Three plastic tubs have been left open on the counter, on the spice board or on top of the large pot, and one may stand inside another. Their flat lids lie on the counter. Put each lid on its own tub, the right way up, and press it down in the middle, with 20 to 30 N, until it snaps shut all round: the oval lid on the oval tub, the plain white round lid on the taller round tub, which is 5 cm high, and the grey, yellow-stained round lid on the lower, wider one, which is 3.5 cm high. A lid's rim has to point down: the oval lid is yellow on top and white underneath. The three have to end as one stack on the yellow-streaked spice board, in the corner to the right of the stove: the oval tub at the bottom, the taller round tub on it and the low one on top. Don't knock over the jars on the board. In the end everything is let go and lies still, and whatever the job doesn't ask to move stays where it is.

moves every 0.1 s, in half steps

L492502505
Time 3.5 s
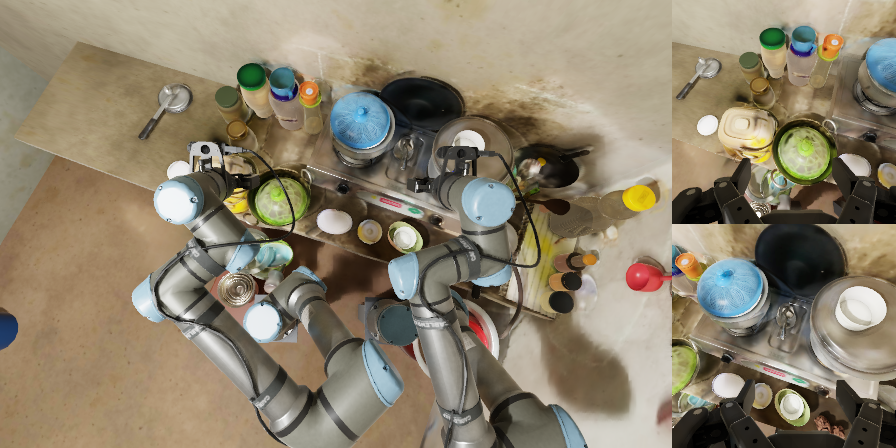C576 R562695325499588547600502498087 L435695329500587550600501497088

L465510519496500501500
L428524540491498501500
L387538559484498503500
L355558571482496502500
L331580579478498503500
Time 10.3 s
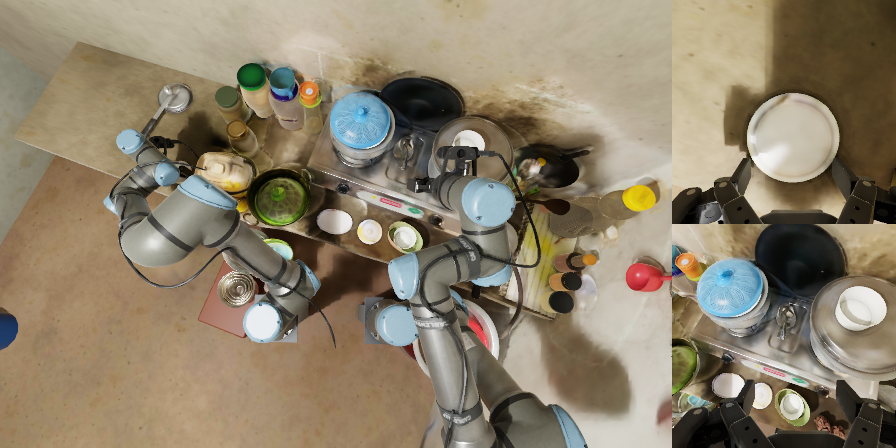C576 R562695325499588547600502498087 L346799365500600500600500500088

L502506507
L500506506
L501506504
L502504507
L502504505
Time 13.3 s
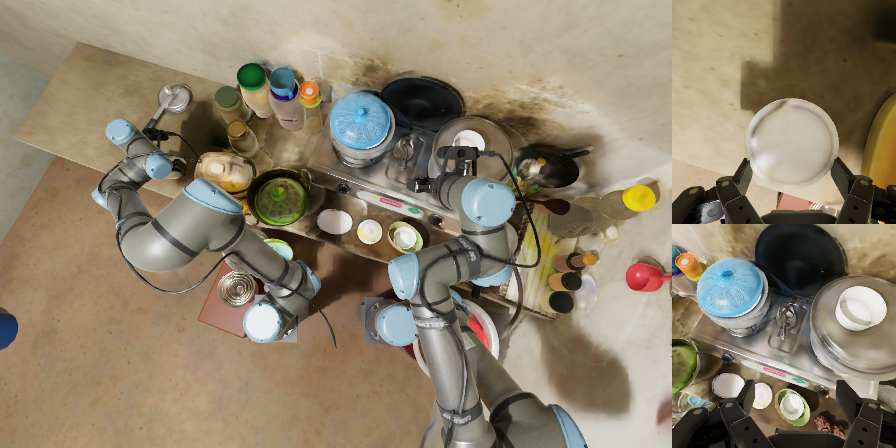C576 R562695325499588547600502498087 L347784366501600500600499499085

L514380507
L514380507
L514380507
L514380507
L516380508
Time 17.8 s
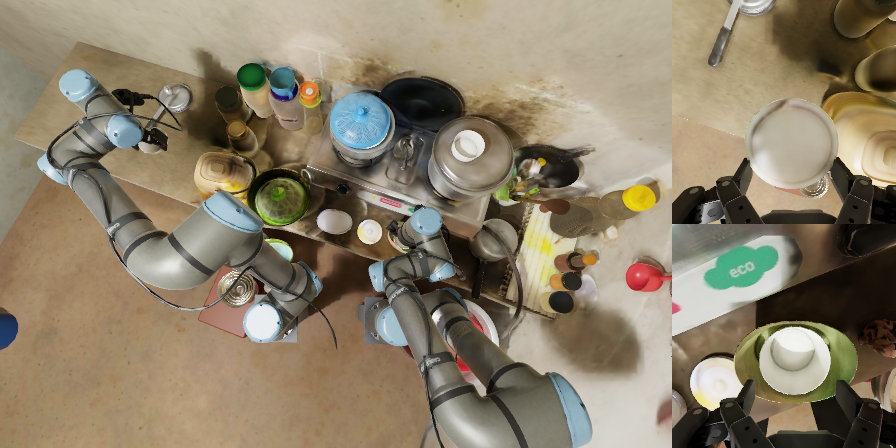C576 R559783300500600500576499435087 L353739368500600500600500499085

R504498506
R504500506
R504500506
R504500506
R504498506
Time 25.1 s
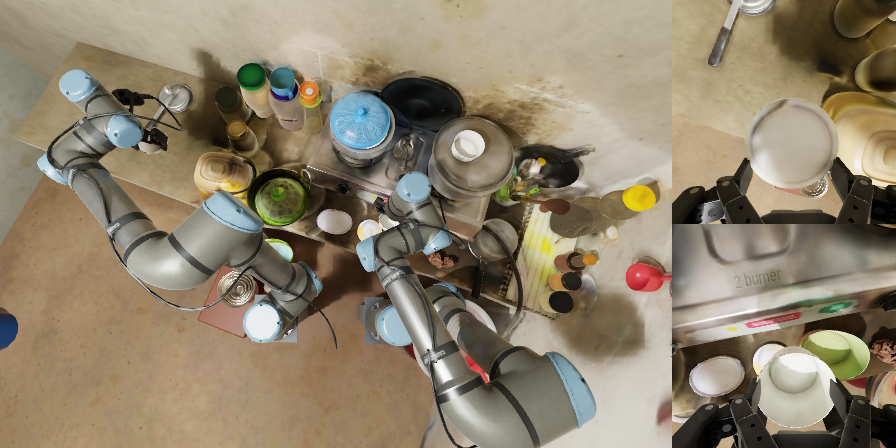C576 R544756315500600500587500450076 L353739368500600500600500499085

R416432550500476500490
R416432550500476500490
R414432550500476500490
R414432550500476500490
R414434550500476500490
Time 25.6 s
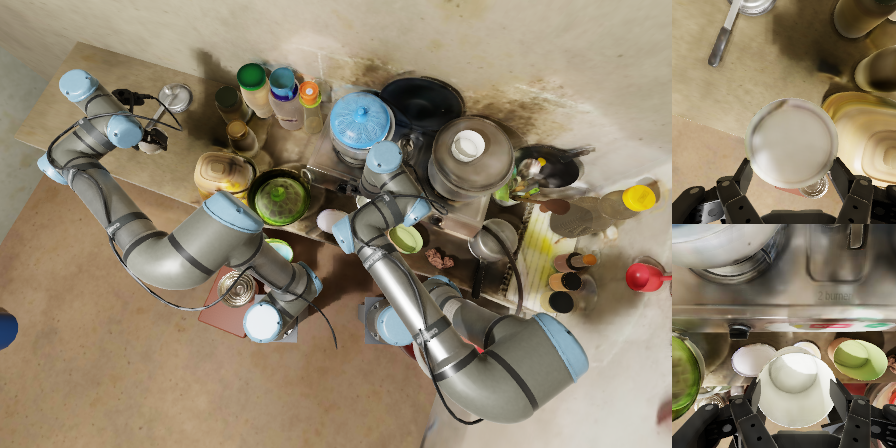C576 R524740327500600500595500468076 L353739368500600500600500499085

R416434550500476500490
R416434550500476500490
R416434550500476500490
R414434550500476500490
R414434550500476500490
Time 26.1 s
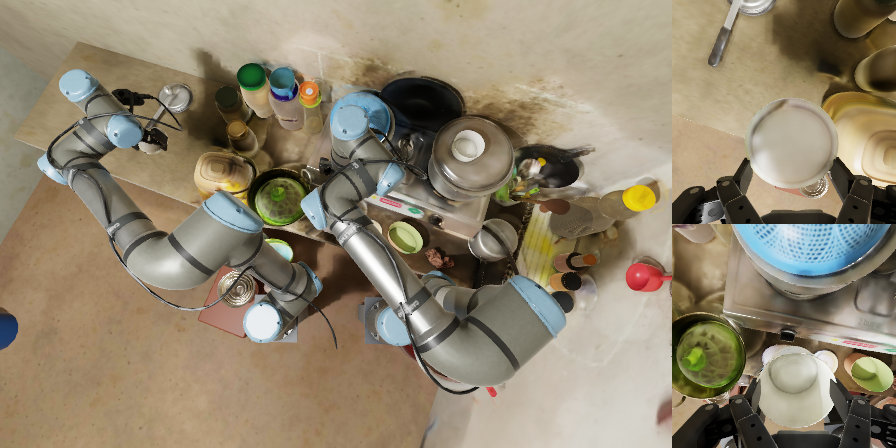C576 R505725338500600500599500487076 L353739368500600500600500499085

R414434550500476500490
R430446541500480500490
R443458533500484500490
R470478517500492500490
R487490508
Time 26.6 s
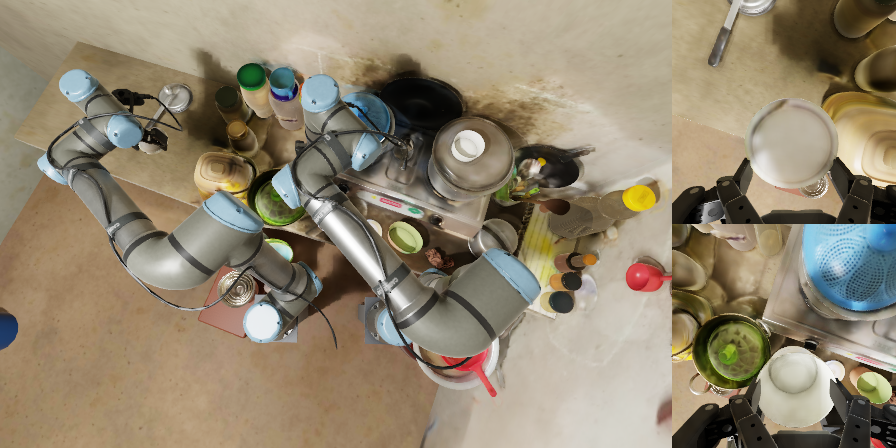C576 R492715346500600500600500499076 L353739368500600500600500499085

hold
hold
R487510512
R458540544
R417586587
R387634619
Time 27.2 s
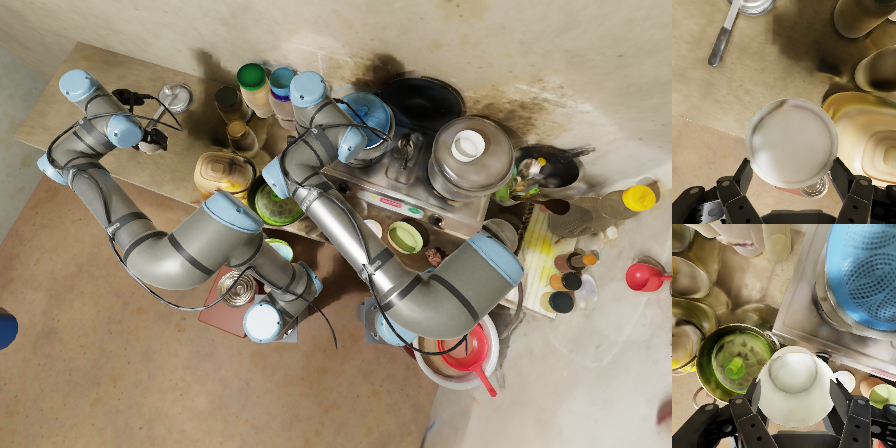C576 R482725356500600500600500499076 L353739368500600500600500499085

R369676633
R367708633
R377722617
R397716597
R424680568
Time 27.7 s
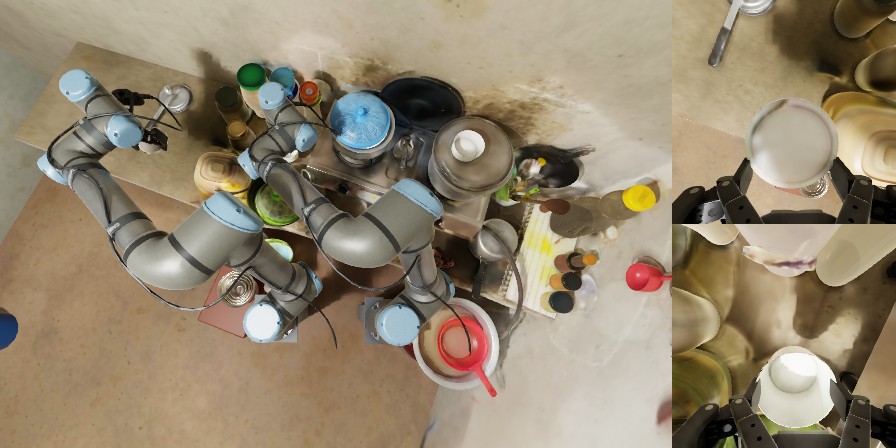C576 R455772382500600500600500499076 L353739368500600500600500499085

R453620541
R479554516
R494514504
hold
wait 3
R500510500
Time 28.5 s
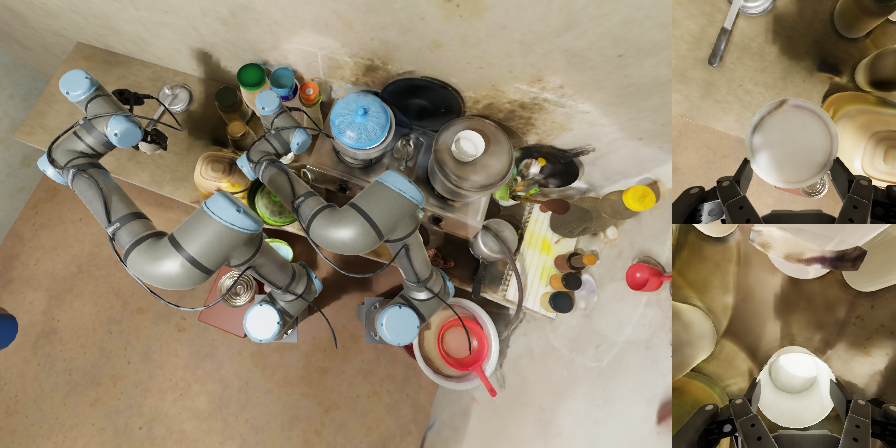C576 R451783386500600500600500499076 L353739368500600500600500499085

R500528500
R501536498
R501524498
R501508498
hold
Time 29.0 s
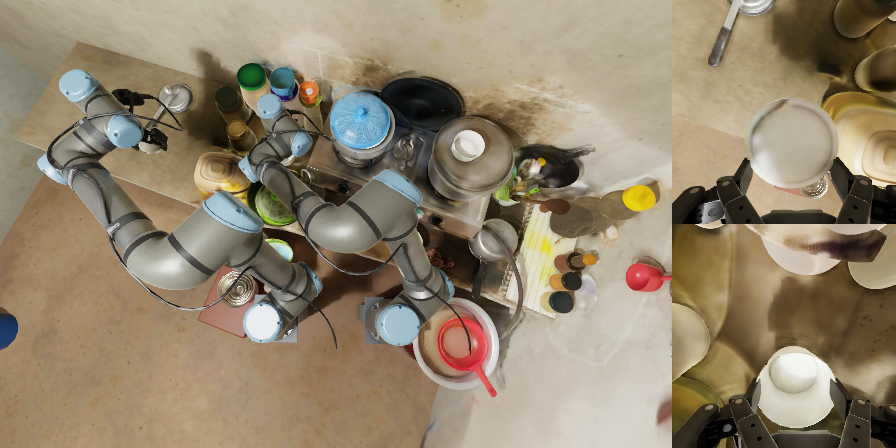C576 R451787386500600500600500499076 L353739368500600500600500499085

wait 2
R500502500
R500504500
R500506500
R500504500
R500506500
R501506498
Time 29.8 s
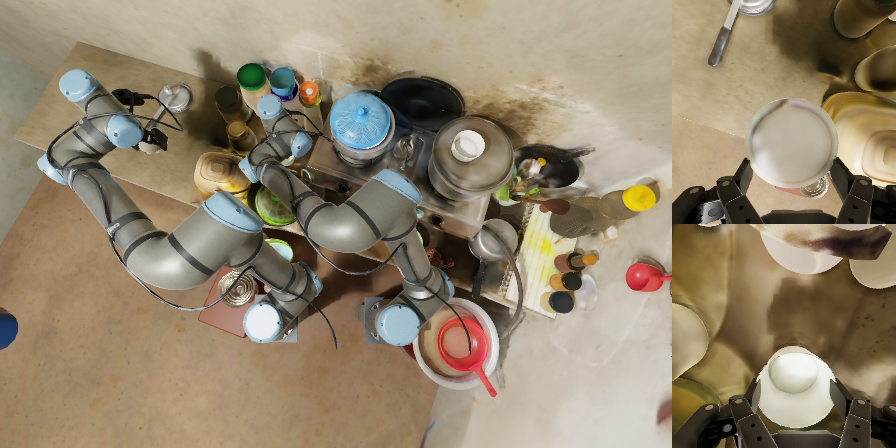C576 R451788386500600500600500499076 L353739368500600500600500499085

R500506500
hold
R500502500
R500502500
hold
